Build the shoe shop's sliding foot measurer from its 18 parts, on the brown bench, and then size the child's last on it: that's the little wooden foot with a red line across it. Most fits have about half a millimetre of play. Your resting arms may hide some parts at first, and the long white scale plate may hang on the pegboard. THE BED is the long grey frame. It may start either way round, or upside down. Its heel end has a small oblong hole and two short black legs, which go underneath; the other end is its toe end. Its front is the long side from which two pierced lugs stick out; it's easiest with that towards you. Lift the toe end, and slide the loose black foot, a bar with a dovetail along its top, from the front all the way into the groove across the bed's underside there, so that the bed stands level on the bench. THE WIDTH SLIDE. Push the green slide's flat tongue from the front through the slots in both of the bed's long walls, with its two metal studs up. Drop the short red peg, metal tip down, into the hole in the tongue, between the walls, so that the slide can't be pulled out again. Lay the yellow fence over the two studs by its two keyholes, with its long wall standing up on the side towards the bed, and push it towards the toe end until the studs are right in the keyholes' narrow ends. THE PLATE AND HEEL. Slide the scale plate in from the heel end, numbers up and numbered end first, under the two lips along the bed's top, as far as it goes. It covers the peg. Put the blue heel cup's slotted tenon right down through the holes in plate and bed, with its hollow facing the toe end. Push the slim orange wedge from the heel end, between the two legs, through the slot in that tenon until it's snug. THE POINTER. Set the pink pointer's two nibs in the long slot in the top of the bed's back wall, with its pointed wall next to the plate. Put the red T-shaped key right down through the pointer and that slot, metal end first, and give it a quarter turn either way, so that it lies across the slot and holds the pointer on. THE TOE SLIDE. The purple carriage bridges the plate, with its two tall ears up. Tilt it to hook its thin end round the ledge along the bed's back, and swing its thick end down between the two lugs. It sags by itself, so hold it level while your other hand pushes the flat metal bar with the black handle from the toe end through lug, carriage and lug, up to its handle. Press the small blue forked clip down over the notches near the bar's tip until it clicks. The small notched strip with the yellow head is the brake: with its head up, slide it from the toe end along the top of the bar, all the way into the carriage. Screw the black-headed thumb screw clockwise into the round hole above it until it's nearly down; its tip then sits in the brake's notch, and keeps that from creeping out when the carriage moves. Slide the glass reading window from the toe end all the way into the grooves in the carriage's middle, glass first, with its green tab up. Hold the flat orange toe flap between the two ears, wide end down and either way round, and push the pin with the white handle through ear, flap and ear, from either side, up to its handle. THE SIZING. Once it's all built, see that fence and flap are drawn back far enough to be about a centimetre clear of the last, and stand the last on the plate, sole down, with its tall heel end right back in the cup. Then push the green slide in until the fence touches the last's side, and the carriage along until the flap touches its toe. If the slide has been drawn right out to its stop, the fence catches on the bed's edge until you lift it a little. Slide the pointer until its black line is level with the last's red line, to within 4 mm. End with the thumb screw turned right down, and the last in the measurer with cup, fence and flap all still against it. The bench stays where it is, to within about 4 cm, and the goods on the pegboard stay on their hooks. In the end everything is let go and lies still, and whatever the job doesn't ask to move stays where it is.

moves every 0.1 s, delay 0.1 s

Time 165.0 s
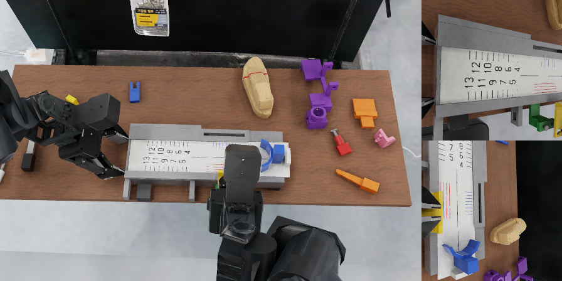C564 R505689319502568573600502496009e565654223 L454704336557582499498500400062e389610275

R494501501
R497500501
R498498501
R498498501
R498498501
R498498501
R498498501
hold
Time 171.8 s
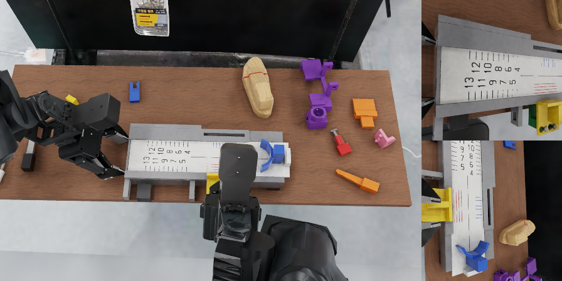C564 R505684313501576565600503494027e566654226 L454704336557582499498500400062e389610275

R535502511490507501511
R536504511491506501519
R536504512491505501518
R539505513490506501512
R527502510494504500500
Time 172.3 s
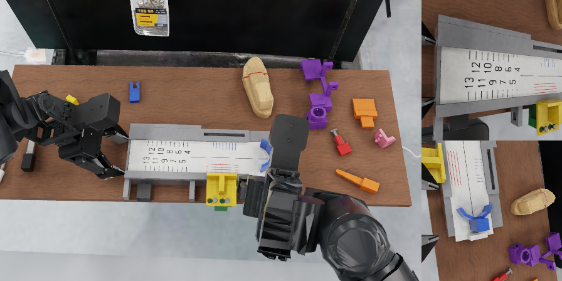C564 R521687316503587549599506484056e571651230 L454704336557582499498500400062e389610275

R528503510495504500516
R531505509492504501516
R539506512491506501510e522483516
R526502510495504501500e521485513
R529503509494503499517
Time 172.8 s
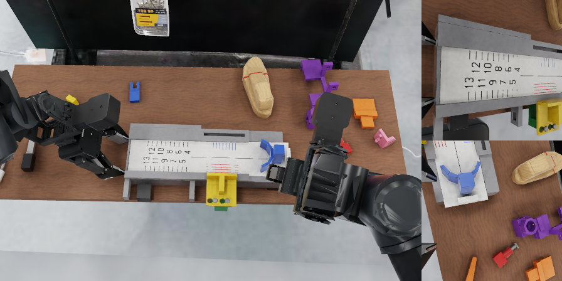C564 R535690320503593536597506476072e577646235 L454704336557582499498500400062e389610275

R531506508491503501517
R538506512491505500511
R527502510495504500500e517482513
R526503510494504500510e518479515
R532507509491504500509
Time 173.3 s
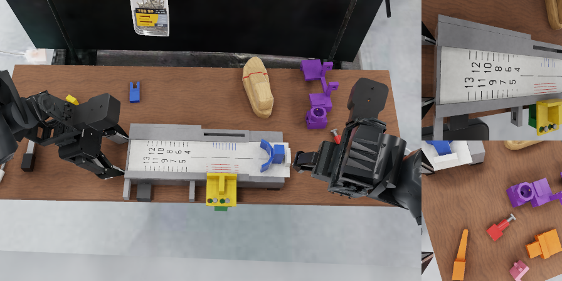C564 R548693323502597523595505470090e584639241 L454704336557582499498500400062e389610275

R533506511492505500507
R524504509494504501500
R518505507494503501500e507483515
R514507505495503501500e506483515
R516505505496502499500
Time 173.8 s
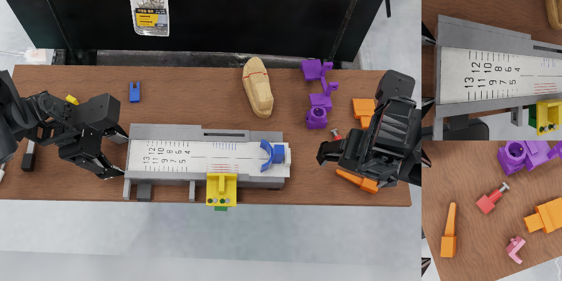C564 R560697326500600509593503463098e587632249 L454704336557582499498500400062e389610275

R511505504496502500500
R507504504497502500500
R504503503498501501500
R504503502498501501500e502490508
R505503502498501500500e502489509
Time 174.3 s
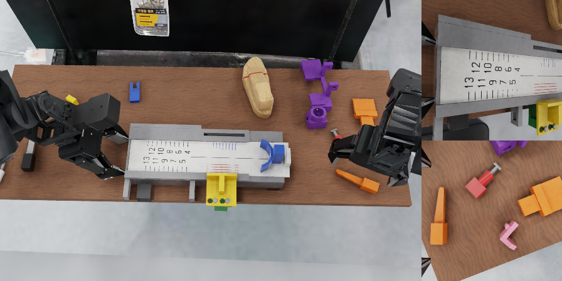C564 R565700327500600503592502460098e587628253 L454704336557582499498500400062e389610275

R509502503498501499500
R505501503
hold
hold
hold
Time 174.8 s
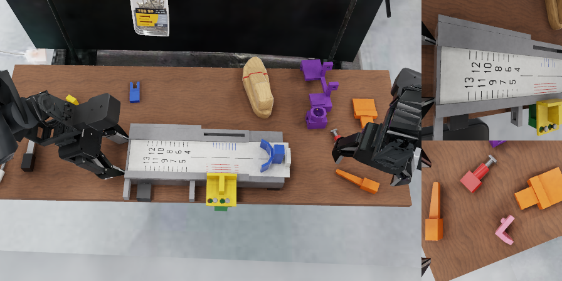C564 R567701327500600501591501459098e587626256 L454704336557582499498500400062e389610275

hold
R499510500
R499519500
R499515498
R499512499
R500513500
R500510499
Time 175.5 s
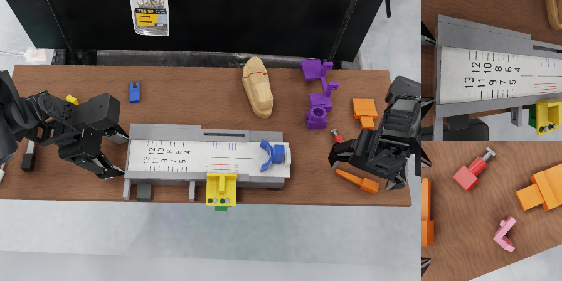C564 R567708327500600501591501459098e585626257 L454704336557582499498500400062e389610275

R499508500
R499509501
R499507500
R500503500499500500460
R500501500500500500460
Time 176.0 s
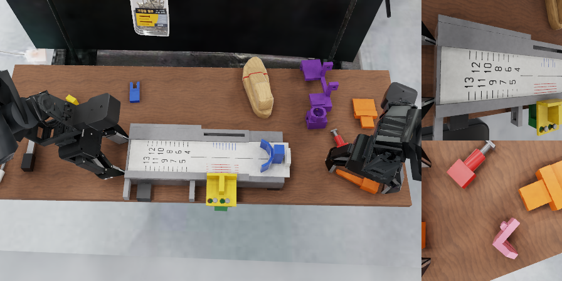C564 R567712327500600501591501459093e583627258 L454704336557582499498500400062e389610275

R500500501500500500460
R500500499500500500460
R501500499500500500460
R500500500500500500460
R501495499
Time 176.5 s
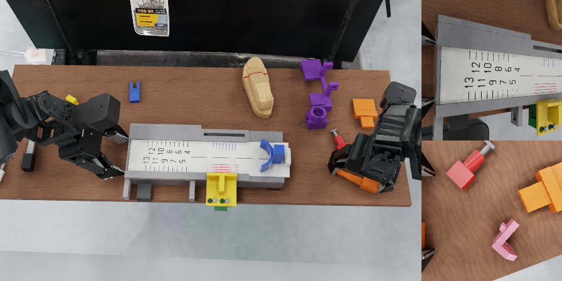C564 R566712328500600501591501460083e583627258 L454704336557582499498500400062e389610275

R501488499
R501491500
R502498499
R501501498
hold
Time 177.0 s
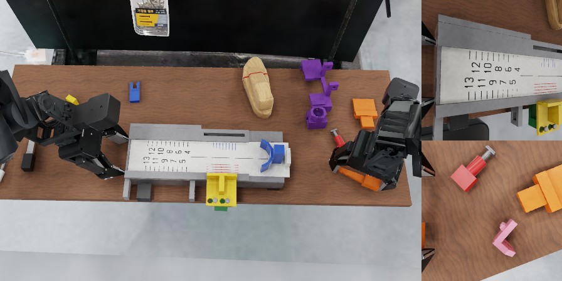C564 R566709328500600501591501460083e585627257 L454704336557582499498500400062e389610275

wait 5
R500497501508498499490
R500495502515496497490
R502498497517495496490
R501500495517495497490
R500500494517495497490
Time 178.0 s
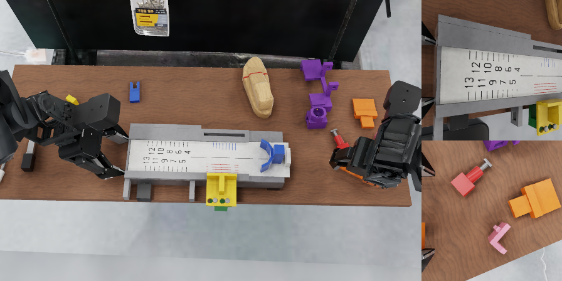C564 R567707330504597522593504464083e592629247 L454704336557582499498500400062e389610275

R500500494517495497490
R499501494516495497490
R500501494516495496490
R499501495517495497490
R498502494516495497490
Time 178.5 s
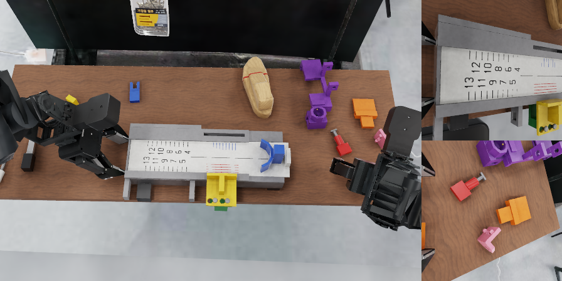C564 R567705330508584554596508474083e599630231 L454704336557582499498500400062e389610275

R498503492516495497490
R497502493516495497490
R498504492515496496490
R497504494516495497490
R496505494516495497490
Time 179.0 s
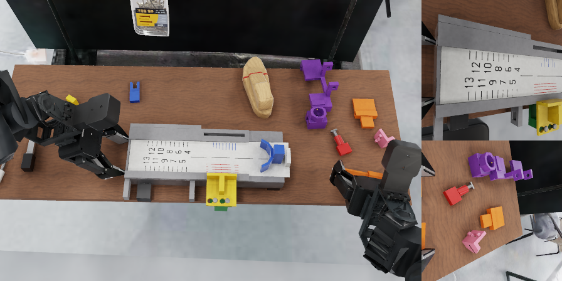C564 R567702331508561579599507485083e601632220 L454704336557582499498500400062e389610275

R498506493515496497490e489515482
R496506494516495497490e486517483
R499506495516496497490
R499508495515496497490
R498508496516496497490
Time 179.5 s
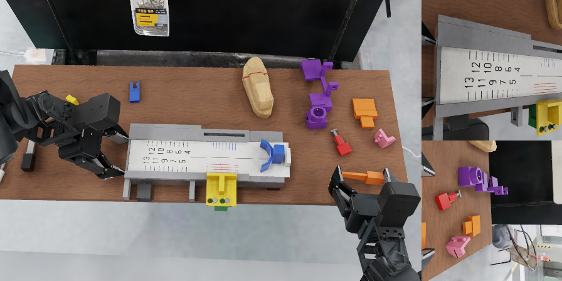C564 R566701330504532595600502495083e596638214 L454704336557582499498500400062e389610275

R498511496509498499490
R498514497
R498509500
R498506500
R497502501
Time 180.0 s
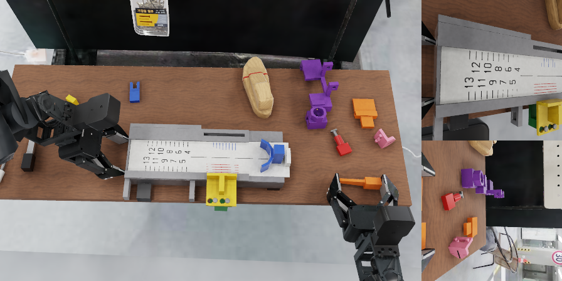C564 R566705329502521598600501498083e589644213 L454704336557582499498500400062e389610275

R497501501
R498500501
R498500501
R498500501
R498500501
R498500501
R498500501
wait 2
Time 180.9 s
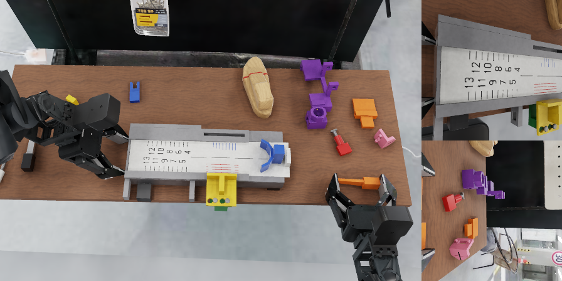C564 R566706329502521598600501498083e589644213 L454704336557582499498500400062e389610275

hold
hold
R500500499501500500515
R500500499501500500515
R500501500500500500513
R500501500500500500505
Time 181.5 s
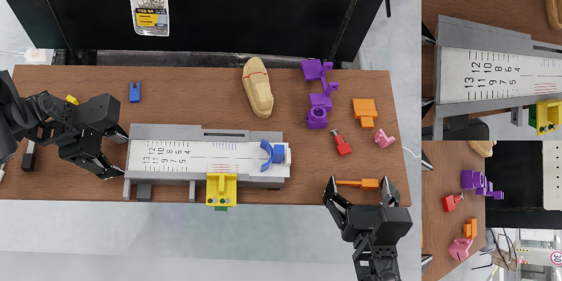C564 R565705329502520598600501498094e588644213 L454704336557582499498500400062e389610275

hold
hold
hold
R500484497
R500469495
R503475495496493496500
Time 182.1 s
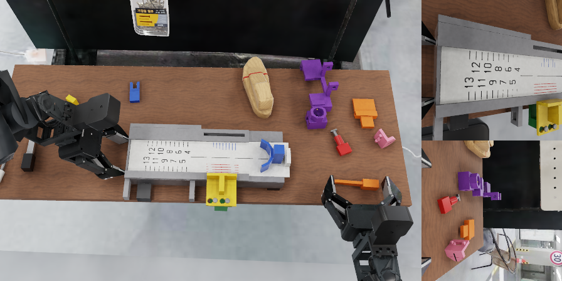C564 R565702329502520598600501498097e591642213 L454704336557582499498500400062e389610275

R504488496493487492500
R506493498492486490500
R504493499492485491500
R505492500493485491489
R507493500493486491489
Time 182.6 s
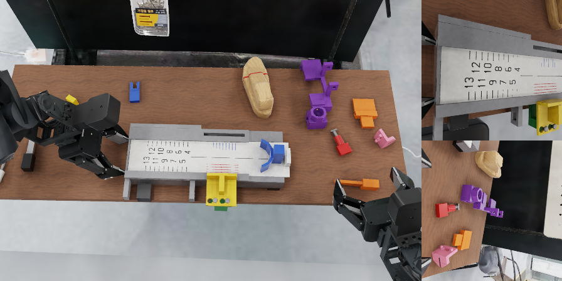C564 R565697327483534592597490522096e604629213 L454704336557582499498500400062e389610275

R506494500493486491484
R506494501493486491490
R507494501492486491487
R507493501493485491491
R507493502494485491487
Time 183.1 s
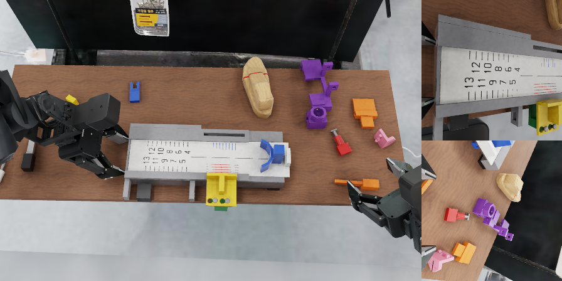C564 R567696326465552578585482549075e611617217 L454704336557582499498500400062e389610275

R507494502493486491491
R507494502493486491488
R507493503493486491492
R508495503493487492487
R508494503494487492491
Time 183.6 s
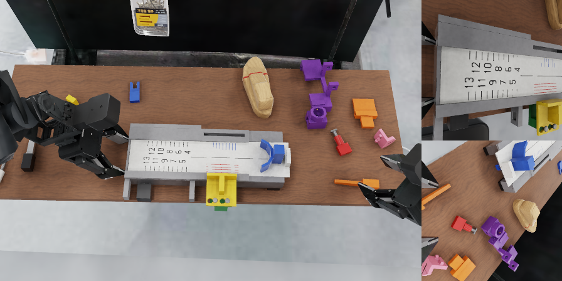C564 R569695325455568558565480574057e613612222 L454704336557582499498500400062e389610275

R507496502493486491487
R505496503493486492491
R504495504494486492487
R504497503493486492491
R503497503493487492494
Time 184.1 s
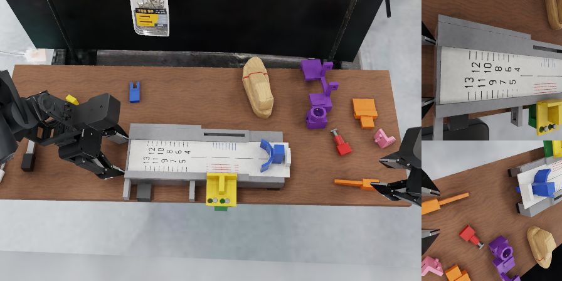C564 R573694323454582534539485591038e612611229 L454704336557582499498500400062e389610275

R503498504493487492500
R502499503493486492500
R501500503494486492500
R499502504495489494500
R498504504496492496500
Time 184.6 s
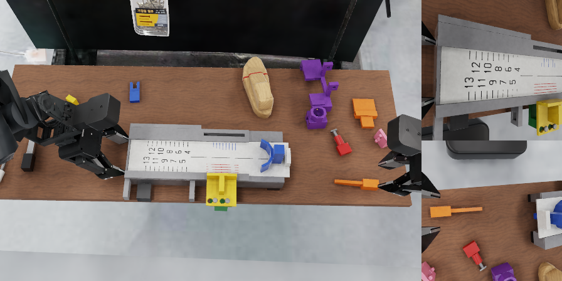C564 R574695323461592510513495599035e608613238 L454704336557582499498500400062e389610275

R498506502497493497500
R498506501497494497500
R499503501498497498500
R498500502
hold
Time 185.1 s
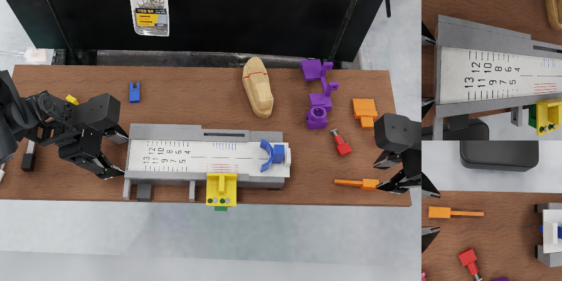C564 R574697324465594501503500600035e605615243 L454704336557582499498500400062e389610275

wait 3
R498510499500502500500
R495519499
R495517497499502500500
R495515497
R496515498500502501500
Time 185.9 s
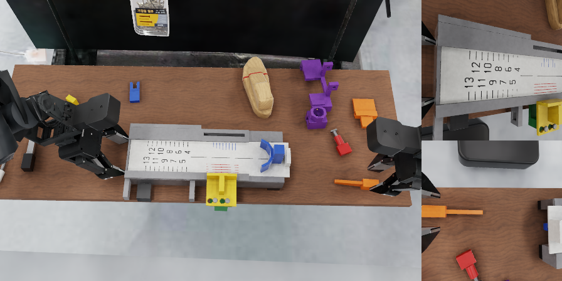C564 R572702324466594503506499600035e603617244 L454704336557582499498500400062e389610275

R496513497
R497511497
R497510499
R497509498
R498505498500500500465
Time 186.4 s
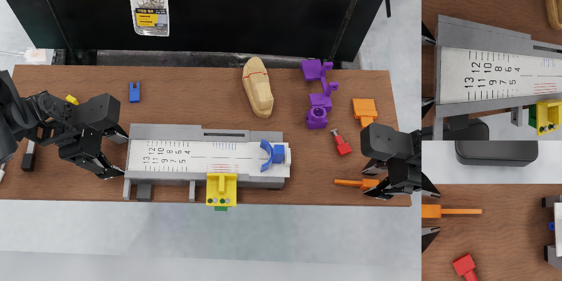C564 R571707324465594503507499600035e601619244 L454704336557582499498500400062e389610275

R499503498500500500465
R500502498500500500478
R500502498500500500485
R500502498500500500485
R500502498500500500485
R500496498
R500490498
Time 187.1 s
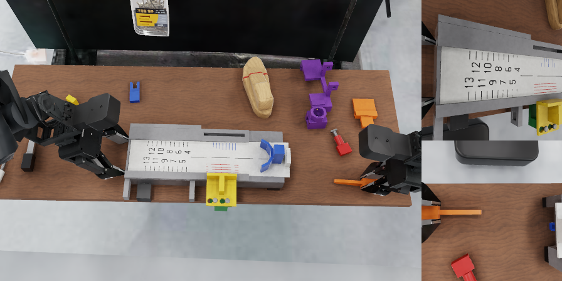C564 R571708324465594503507499600016e601619244 L454704336557582499498500400062e389610275

R500491500
R501494502
R501496502
R501496502
R500497502
R500497502
R500497503
R500497503
R500497502
R500497502
R499497502
R500497502
R500497502
R488490507
R477483512500498501490
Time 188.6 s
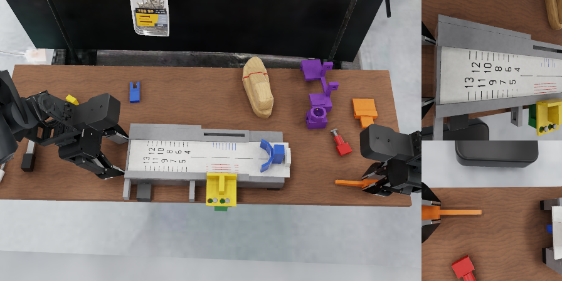C564 R571706323465594503508500600016e602619244 L454704336557582499498500400062e389610275

R467487516501496501490
R470497516
R474501511500498501490
R486500507
R489500506
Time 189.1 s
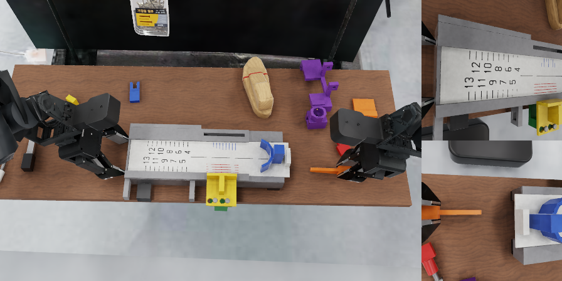C564 R558703329464593502504500600016e597620250 L454704336557582499498500400062e389610275

R488500505
R487500505
R489500505
R491500504
R492500504501499501490
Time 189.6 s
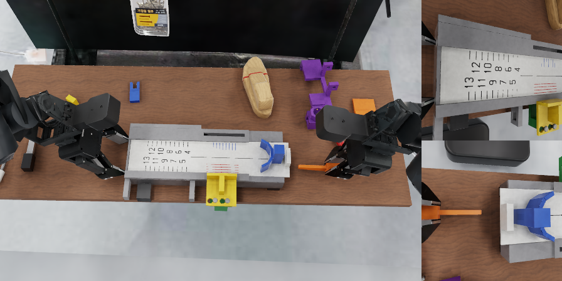C564 R553704330464593501504500600016e594622252 L454704336557582499498500400062e389610275

R493500504
R493500504
R494499504
R497498503
R500498503
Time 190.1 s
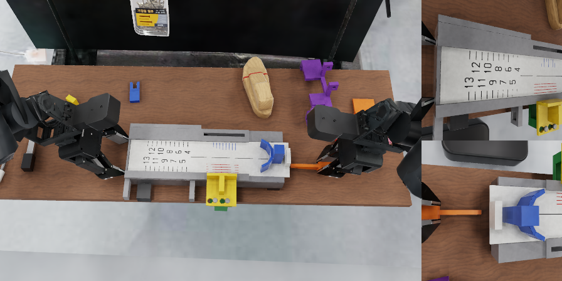C564 R550705331464593501503499600016e592623253 L454704336557582499498500400062e389610275

R500498502
R500498502
R500498502
R500498502
R499498502
R499498502
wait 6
R497500500
R494501500500500499490
R495501499
R494500499
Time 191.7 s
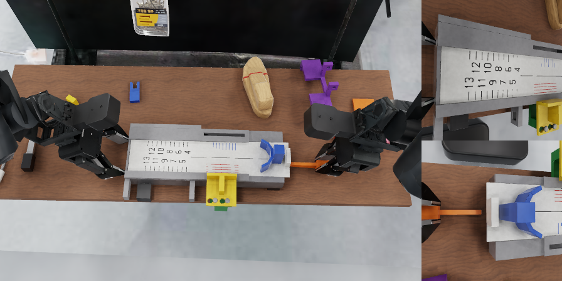C564 R549705332464593502503499600016e592623254 L454704336557582499498500400062e389610275

R494500500
R495500500
R498500500
hold
hold
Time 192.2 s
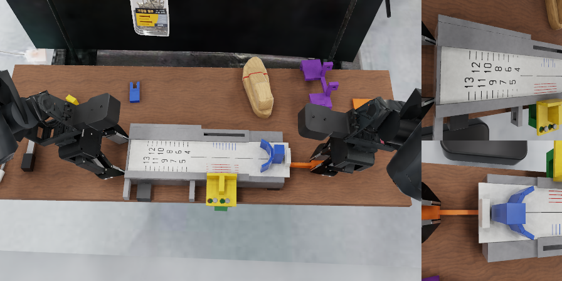C564 R547705332464593502503499600016e591623254 L454704336557582499498500400062e389610275

hold
hold
R500499500
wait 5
R500499500
R499499499
R497500499
R495500500
R493501500
R491500500
R491500500
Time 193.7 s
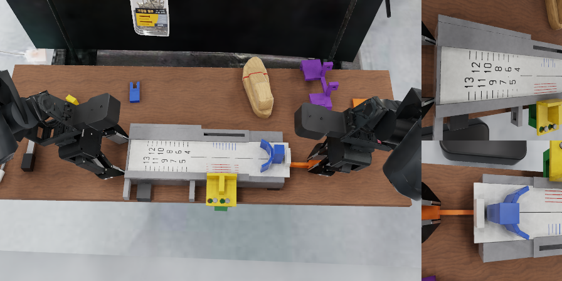C564 R545704332465594502503499600016e591623255 L454704336557582499498500400062e389610275

R491500500
R491500500
R493500500
R496500500
R498500500
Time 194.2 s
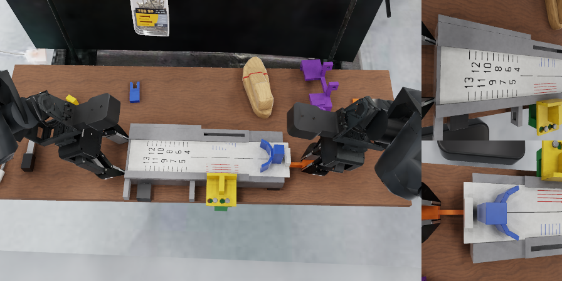C564 R542704332465594502503499600016e589624255 L454704336557582499498500400062e389610275

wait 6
R495500500
R490500499500499501490
R487499499
R488499499
R491499499
